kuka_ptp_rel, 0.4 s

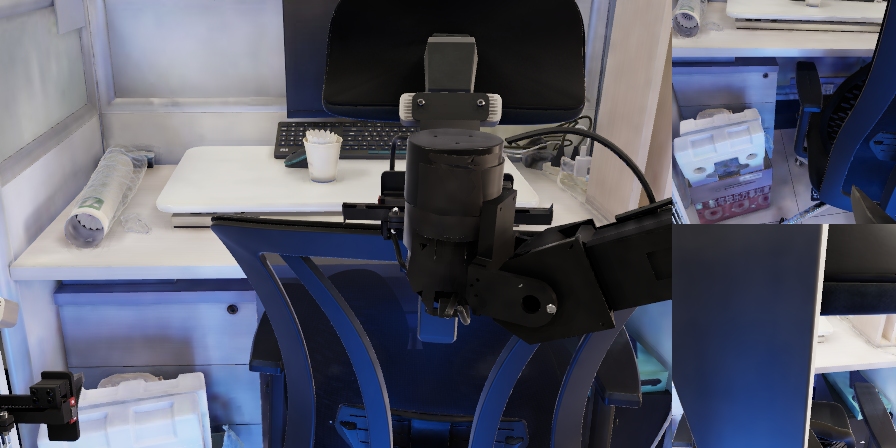R joints 60 71 43 30 66 -2, 302 -106 301, 99 -11 -1, -11 -99 2, 38. L joints 1 4 2 -10 10 -3, 237 277 129, 96 -16 -22, -14 -99 10, 88. Camera -321 -18 510, 93 2 -37, 2 -100 0

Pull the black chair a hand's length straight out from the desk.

R: PTP_REL {A1 3.90, A2 -0.77, A3 -1.32, A4 2.19, A5 4.09, A6 -1.51}
R: GRIP(0.0)
